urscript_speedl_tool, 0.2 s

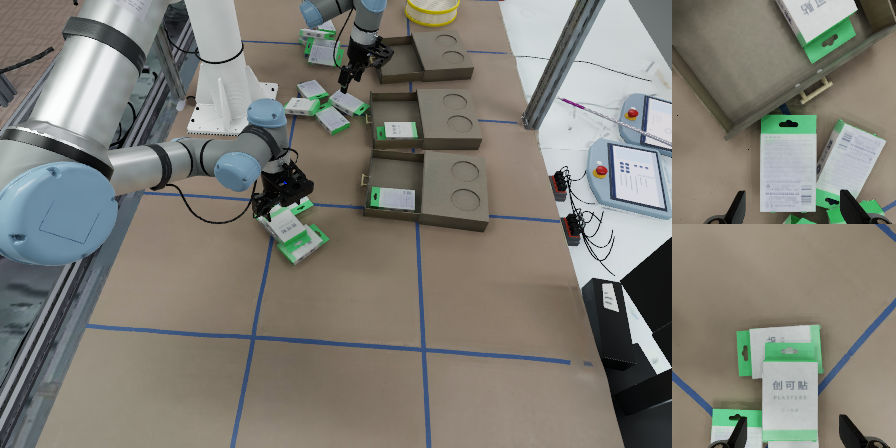R -134 889 661, 1 100 -3, -79 -1 -61, 87. L 50 898 1183, -19 98 -1, -54 -11 -84, 87. Camera 985, 0 82 57, 100 0 0

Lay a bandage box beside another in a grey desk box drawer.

speedl(in_tool([0.000, 0.002, 0.116, 0.01, -0.02, 0.01]), a=5) # right
rq_move(1) # right
speedl(in_tool([-0.003, -0.003, 0.115, 0.00, 0.00, 0.00]), a=5) # left
rq_move(1) # left
